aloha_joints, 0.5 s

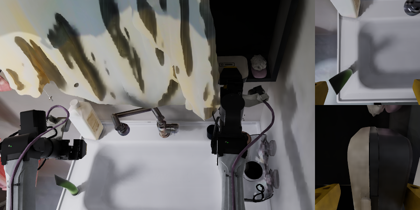R joints -2 82 74 9 -1 90, 472 -246 410, 100 -3 3, 3 1 -100, 65. L joints 13 77 97 -83 5 10, 274 277 294, 45 1 -89, 2 -100 0, 94. Camera -100 -189 1035, 59 19 -79, 11 -98 -16
[0.225, 1.347, 1.687, -1.452, 0.089, 0.182, 0.99, -0.036, 1.429, 1.296, 0.165, -0.012, 1.578, 0.69]

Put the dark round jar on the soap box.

[0.225, 1.347, 1.687, -1.452, 0.089, 0.182, 1.00, -0.022, 1.384, 1.230, 0.169, 0.000, 1.571, 0.85]
